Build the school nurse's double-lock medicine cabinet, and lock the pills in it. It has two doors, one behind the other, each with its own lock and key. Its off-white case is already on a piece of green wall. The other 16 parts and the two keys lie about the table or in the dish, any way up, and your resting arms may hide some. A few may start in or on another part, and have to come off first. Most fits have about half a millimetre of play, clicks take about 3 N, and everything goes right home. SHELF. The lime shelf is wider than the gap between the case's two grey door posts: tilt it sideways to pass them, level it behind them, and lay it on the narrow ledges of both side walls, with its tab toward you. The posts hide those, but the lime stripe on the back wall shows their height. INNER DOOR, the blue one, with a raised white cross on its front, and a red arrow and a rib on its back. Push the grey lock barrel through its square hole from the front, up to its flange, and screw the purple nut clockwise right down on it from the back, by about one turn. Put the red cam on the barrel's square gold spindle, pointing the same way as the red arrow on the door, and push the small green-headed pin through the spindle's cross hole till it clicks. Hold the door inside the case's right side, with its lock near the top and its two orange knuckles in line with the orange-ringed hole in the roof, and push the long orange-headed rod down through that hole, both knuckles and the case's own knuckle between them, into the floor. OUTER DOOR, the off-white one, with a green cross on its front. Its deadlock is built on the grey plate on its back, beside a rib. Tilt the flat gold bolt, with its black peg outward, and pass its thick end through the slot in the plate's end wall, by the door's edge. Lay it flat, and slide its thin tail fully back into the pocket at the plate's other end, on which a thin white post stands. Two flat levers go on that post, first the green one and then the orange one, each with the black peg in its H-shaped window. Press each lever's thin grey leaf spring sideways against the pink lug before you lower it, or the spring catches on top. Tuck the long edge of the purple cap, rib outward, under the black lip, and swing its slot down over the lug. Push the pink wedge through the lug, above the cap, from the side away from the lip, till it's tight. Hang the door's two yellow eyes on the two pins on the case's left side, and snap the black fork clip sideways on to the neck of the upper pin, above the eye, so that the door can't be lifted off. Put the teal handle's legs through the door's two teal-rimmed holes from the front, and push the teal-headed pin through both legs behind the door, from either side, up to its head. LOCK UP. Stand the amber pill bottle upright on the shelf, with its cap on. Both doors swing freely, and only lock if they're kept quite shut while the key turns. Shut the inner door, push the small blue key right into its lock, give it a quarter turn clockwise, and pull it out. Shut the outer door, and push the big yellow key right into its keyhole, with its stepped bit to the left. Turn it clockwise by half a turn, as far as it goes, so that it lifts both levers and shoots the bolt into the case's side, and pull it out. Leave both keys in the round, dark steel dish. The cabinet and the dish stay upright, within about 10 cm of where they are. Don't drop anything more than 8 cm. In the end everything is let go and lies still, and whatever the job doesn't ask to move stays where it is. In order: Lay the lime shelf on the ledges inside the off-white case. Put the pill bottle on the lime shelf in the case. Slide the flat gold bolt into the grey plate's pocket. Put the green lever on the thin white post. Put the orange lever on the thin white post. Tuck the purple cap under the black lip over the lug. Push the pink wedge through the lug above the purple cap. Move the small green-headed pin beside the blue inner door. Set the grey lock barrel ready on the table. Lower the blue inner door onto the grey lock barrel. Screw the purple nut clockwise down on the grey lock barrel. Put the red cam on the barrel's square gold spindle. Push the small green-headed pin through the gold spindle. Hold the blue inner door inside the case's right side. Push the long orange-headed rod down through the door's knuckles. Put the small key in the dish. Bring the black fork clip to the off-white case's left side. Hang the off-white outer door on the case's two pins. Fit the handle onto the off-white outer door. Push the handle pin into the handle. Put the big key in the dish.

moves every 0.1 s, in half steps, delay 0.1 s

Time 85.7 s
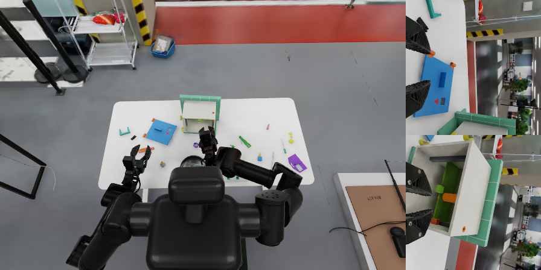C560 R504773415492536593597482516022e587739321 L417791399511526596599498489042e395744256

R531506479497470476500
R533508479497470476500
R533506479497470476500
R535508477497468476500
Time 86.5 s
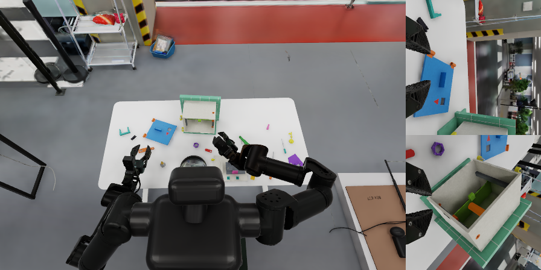C560 R518778406466549580568454557022e610717315 L417791399511526596599498489042e395744256

R537510479497470476500
R535508479497470476500
R535512477497470476500
R535508479497470476500
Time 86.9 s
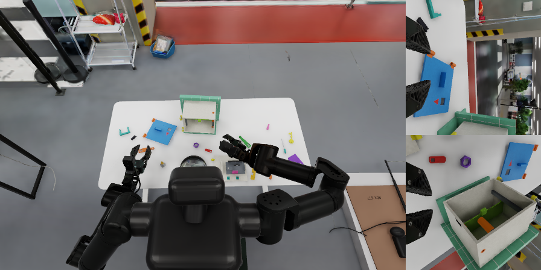C560 R525781401458558570544446572022e616709311 L417791399511526596599498489042e395744256

R537510479497470476500
R533508479497470476500
R535512479497472476500
R538510483497472476500
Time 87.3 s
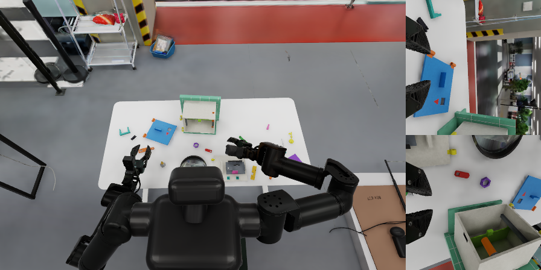C560 R532783396455568558516443580022e619703307 L417791399511526596599498489042e395744256

R540512480497470476500
R540510482497470476500
R542514480497472476500
R540512482497472476500
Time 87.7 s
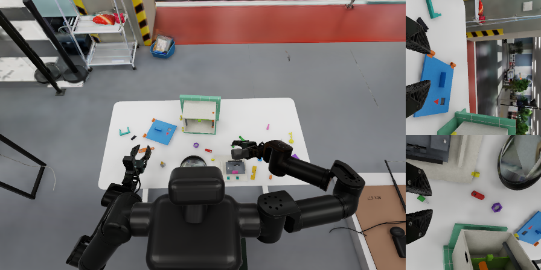C560 R539786391456577545488445582022e621699304 L417791399511526596599498489042e395744256

R540512480497470476500
R540510484497470476500
R542512482497472476500
R540512482497472476500
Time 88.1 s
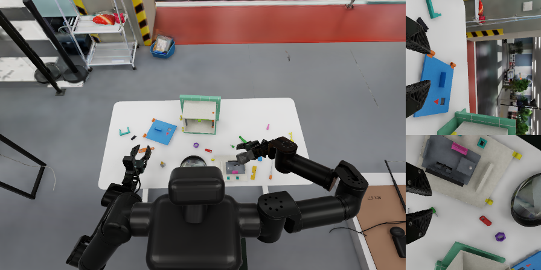C560 R547788386461586534460452578022e621697303 L417791399511526596599498489042e395744256

R540512482497470476500
R540510482497470476500
R538512483497470476500
R536512483497470476500e497510505
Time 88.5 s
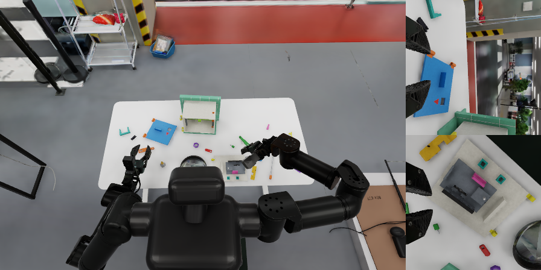C560 R555791381471593523436463567022e621697303 L417791399511526596599498489042e395744256

R538512483495470477500e497510505
R536512481495472478500
R538510483497472476500
R534508485497472478500
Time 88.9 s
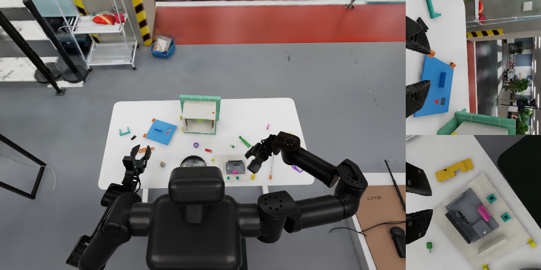C560 R563794376484598515417478552022e621698304 L417791399511526596599498489042e395744256

R527508488498476482500
R523506491498482486500
R511504494499490492500
R512502496499492494500
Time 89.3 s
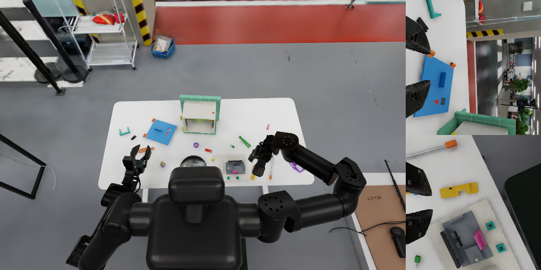C560 R568795373493599511408489538022e620698306 L417791399511526596599498489042e395744256

R511504494499490492500
R514504496499490490500
R511504494499490492500
R513502494499490492500
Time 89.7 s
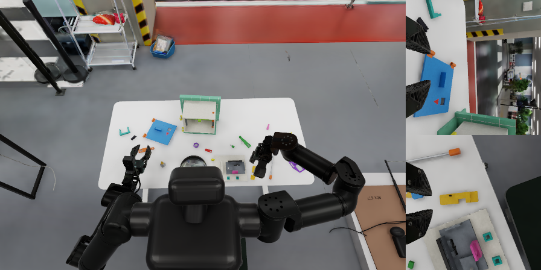C560 R570796372498599510405495532022e620698307 L417791399511526596599498489042e395744256

R513502494499490492500
R506502499499494496500
hold
hold
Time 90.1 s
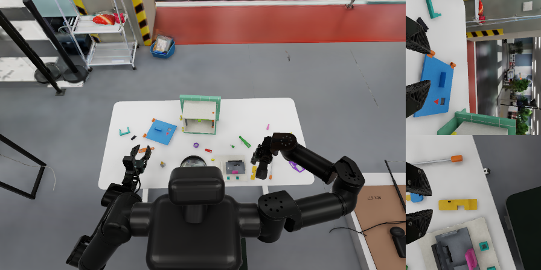C560 R572797371501600509404499527022e620698307 L417791399511526596599498489042e395744256

hold
R500522498
R499540492
R498544486
R498534488500498500500
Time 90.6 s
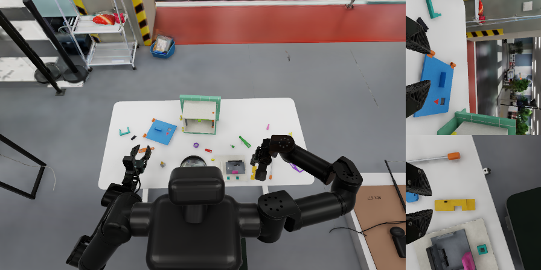C560 R572802370501600510404499526022e619700308 L417791399511526596599498489042e395744256

R499524492
R499520494
R499518496
R499518496
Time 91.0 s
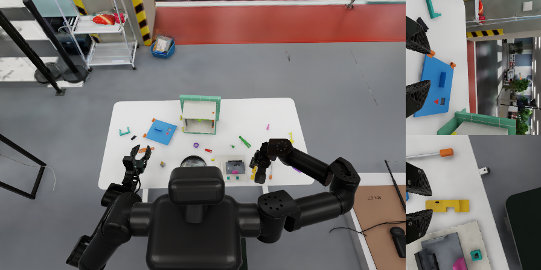C560 R572806369501600510403499525022e619701308 L417791399511526596599498489042e395744256

R497516496
R497516496
R499516496
R499512496
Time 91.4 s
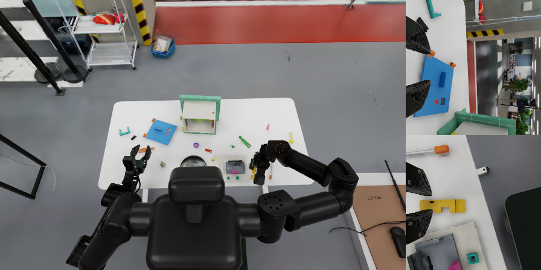C560 R572809368501600510403499525022e619702308 L417791399511526596599498489042e395744256

R500506498
hold
hold
hold
R500500500500500500478
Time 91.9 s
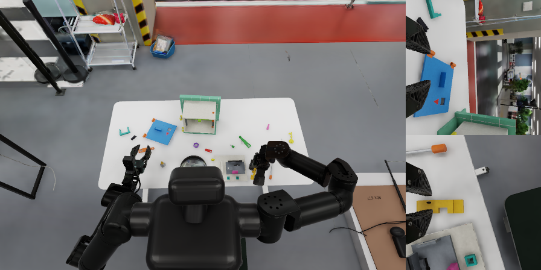C560 R572810368501600510403499525022e619703308 L417791399511526596599498489042e395744256

R500500500500500500478
R500500500500500500486
hold
hold
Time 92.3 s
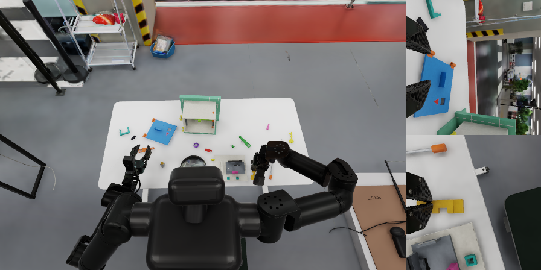C560 R572810368501600510403499525003e619702308 L417791399511526596599498489042e395744256

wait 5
R500476500 L529504492498512502540
R500452500 L561506485497524505540
R499454504 L555506486496520503537
R494462503500506500498 L555504486498520502519
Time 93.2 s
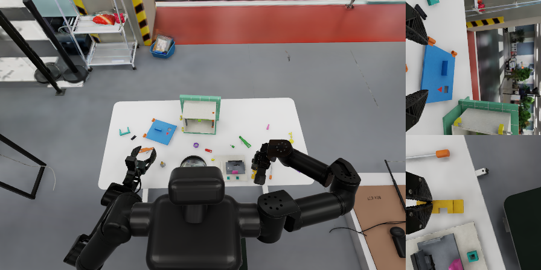C560 R572805368501600509403499526003e619701307 L423791397520528594598500479074e393743257

R492462499500510500498 L566506483496526503509
R490468503502508502498 L553504487496520503500
R488480502500516502498 L553502489499520504500
R482486502498528502498 L567506485499526504500
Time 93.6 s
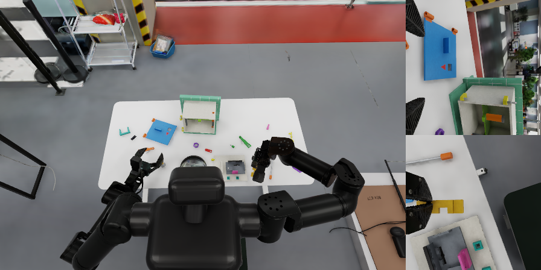C560 R571799368502600509406499533003e620699306 L435792394533530589594501465088e390741259

R482490501498522502498 L553504489498520502500
R480490499498520502498 L553504489496520503500
R480490499498528502498 L566504483496526503500
R480492499498522502498 L553500489498520502500
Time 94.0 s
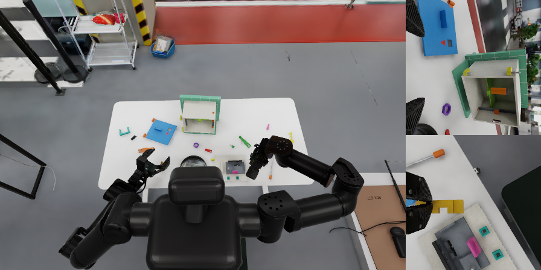C560 R568797368502600508414498551003e620700306 L447794391547533582586502450088e388740262

R479490497498520502498 L553504489498520502500
R480488499499528504498 L567504485497526505500
R480490499499520504498 L551504487497520505500
R482492499498520502498 L553500489498520502500
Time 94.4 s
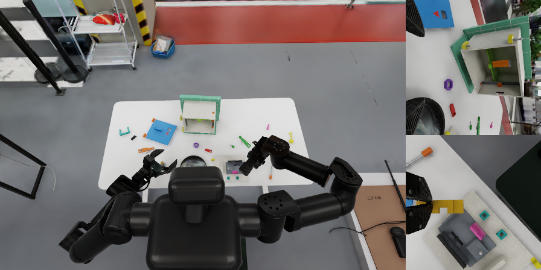C560 R564795369502600506424497566003e619701307 L458795388558536573577503436088e386741267

R478490499498528502498 L566506483496526503500
R480490499498522502498 L553504489498520502500
R480490499498520502498 L551504489499520504500
R480490499498528502498 L562510483497526505500
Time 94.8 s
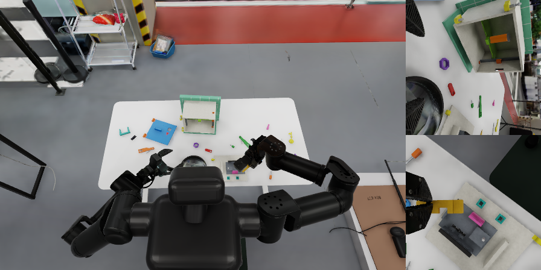C560 R561794369502600505437497578003e618702309 L470795385568538562566503425088e386742272

R479492497498520502498e493518505 L551502489498520502500
R479490497498520502498e493520507 L551504489498520502500
R478490501499528504498 L564508483497526505500
R480490499499522504498 L553504491498520502500
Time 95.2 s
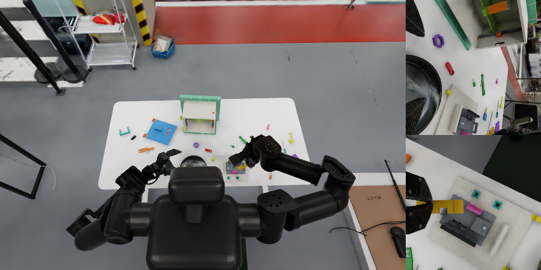C560 R558792369501600504453497588003e617705311 L481797382577542549552503415088e388744279

R482490499498522502498 L553502491498520502500
R478488499498528502498 L564508483497524505500
R478490499499520504498 L553500489498520502500
R480492499499520504498 L553502489496520503500
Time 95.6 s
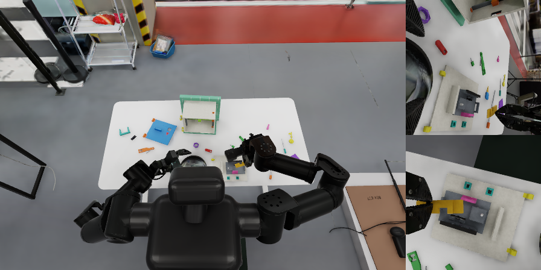C560 R555790369500600502470498596003e614708315 L493797379582544535538503408088e391747287

R480490501498528502498 L563508485497524505500
R480490499498520502498 L555502488498520500500
R482498499498518502498 L553506489498520502500
R484504500498522502498 L557508488497522505500
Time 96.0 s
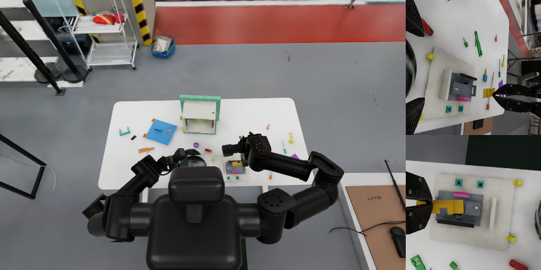C560 R551789369499600502487498599003e611711318 L504799376586547521524501403088e396750295

R484506498498518502498 L555500488498520502500
R494518499500508502498 L537502493498516502500
R498530500 L531504494498512502500
R500532498498502500498 L526502496500510502500
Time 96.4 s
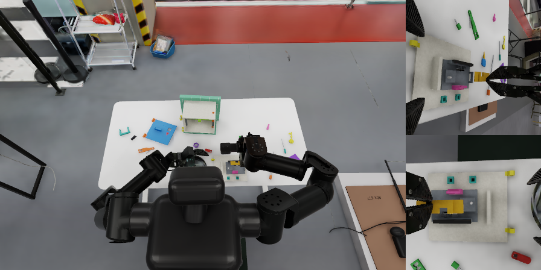C560 R549792370498600502497498600003e609714320 L513799373587548509511500401088e402751302

R498524498 L521504493498508500500
R498518500 L516502496498506500500
R500516500 L516502496500506500500
R500514500 L514500498500506502500
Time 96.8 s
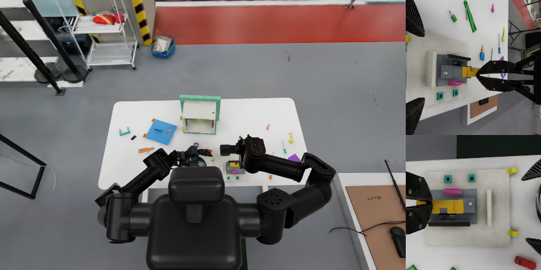C560 R549797369498600501498499600003e608716320 L517800372587549504505499400088e405752305

R498514498 L514500498
R498514498e495516495 L514500498500504500500
R498512498e495516495 L512502496
R500508498 L506502499
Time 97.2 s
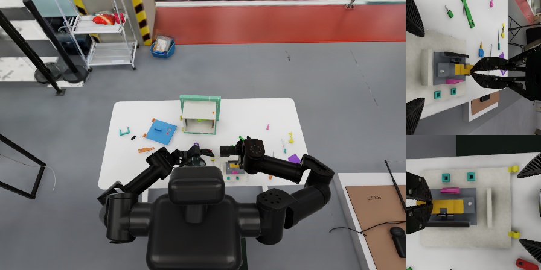C560 R549800369498600501498499600003e607718319 L520800372587549501502499400088e406752307

hold
hold
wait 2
L514516500500502500500
L524532501
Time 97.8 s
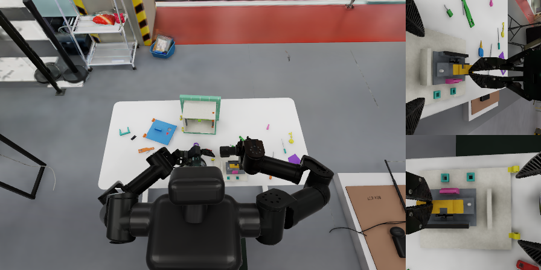C560 R549800369498600501498499600003e607719318 L521801372587549501502499400088e408752308

L524536499
L518530501498500502500
L512520502
L512514502
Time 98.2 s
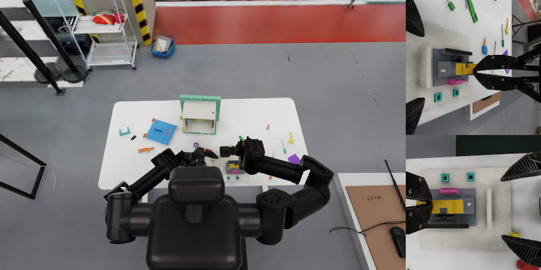C560 R549800369498600501498499600003e607719318 L525807372587550500501498400088e412754309

L510514503
L510512501
L508512501
L508512503
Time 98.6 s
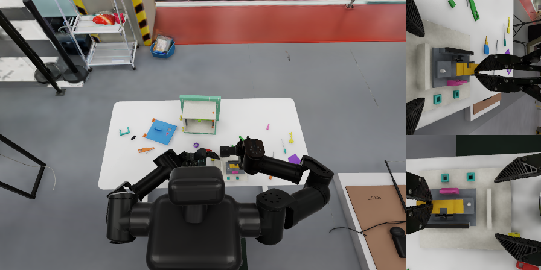C560 R549800369498600501498499600003e607719318 L527809372587550500501498400088e415754309

L508512503
L504508501
L502504502500500500460
L500502502502500500460
